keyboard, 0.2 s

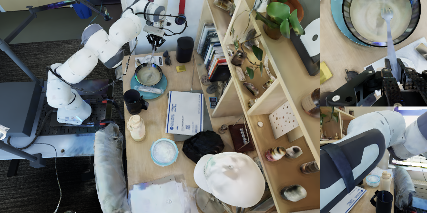R -35 1082 999, -13 94 -31, -92 -1 38, 14. Camera 1266, 0 89 45, 100 0 0

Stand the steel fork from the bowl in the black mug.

> x14
